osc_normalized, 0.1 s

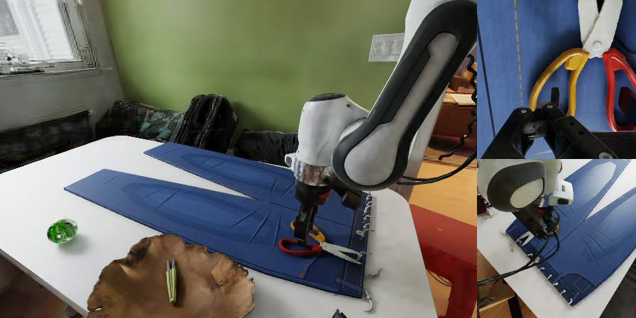R 489 160 27, 1 1 -100, -37 93 0, 65. Camera 240 560 452, 71 -56 -43, -62 -78 -3

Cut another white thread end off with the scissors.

[-0.003, -0.002, 0.001, 0.000, 0.000, 0.000, -0.47]
